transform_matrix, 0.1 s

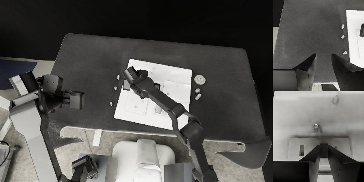R 438 44 40, 52 -7 -85, -11 -99 1, 10. L 266 337 262, 63 -4 -77, -5 -100 1, 25. Camera 19 55 854, 43 2 -90, 8 -100 2
right matrix: 0.848 -0.115 0.517 0.438 -0.090 -0.993 -0.073 0.044 0.522 0.015 -0.853 0.040; gripper: 0.010
left matrix: 0.772 -0.052 0.634 0.266 -0.035 -0.999 -0.039 0.337 0.635 0.008 -0.772 0.262; gripper: 0.025

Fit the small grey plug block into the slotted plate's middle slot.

right matrix: 0.844 -0.112 0.524 0.439 -0.095 -0.994 -0.059 0.045 0.527 0.000 -0.850 0.041; gripper: 0.003
left matrix: 0.771 -0.052 0.634 0.266 -0.035 -0.999 -0.039 0.337 0.635 0.008 -0.772 0.262
